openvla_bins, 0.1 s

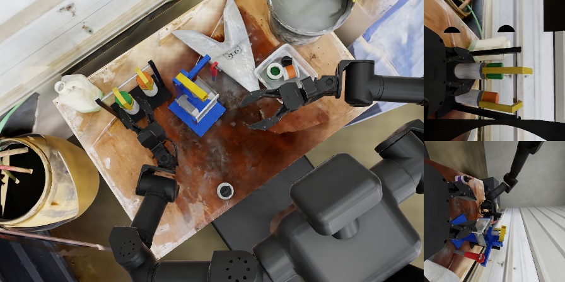R 105 -77 1020, -90 37 21, -35 -93 14, 65. L -285 -126 1145, -60 -74 30, 79 -61 7, 50. Camera 1210, 0 -12 -99

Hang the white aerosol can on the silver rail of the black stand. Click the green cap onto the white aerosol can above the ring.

128 128 128 128 128 128 155 126 126 129 128 128 128 19
